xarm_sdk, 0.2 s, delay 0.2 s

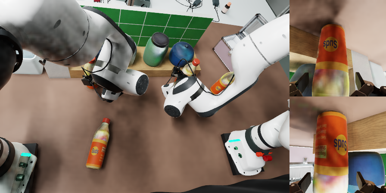R 393 -265 121, 80 -52 -31, 54 84 0, 90. L 358 235 119, 57 49 -66, -64 77 1, 90. Camera -121 199 815, 44 -25 -86, -10 -97 23
right.set_servo_cartesian([393.0, -265.2, 121.0, -179.1, 72.1, 148.1])
right.set_gripper_position(849)
left.set_servo_cartesian([357.7, 235.4, 119.0, 179.2, 48.6, -140.8])
left.set_gripper_position(850)

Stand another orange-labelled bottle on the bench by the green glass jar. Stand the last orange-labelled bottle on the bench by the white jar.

right.set_servo_cartesian([379.4, -260.4, 130.7, -179.7, 72.0, 147.6])
right.set_gripper_position(846)
left.set_servo_cartesian([353.3, 233.0, 117.7, 179.1, 48.6, -140.9])
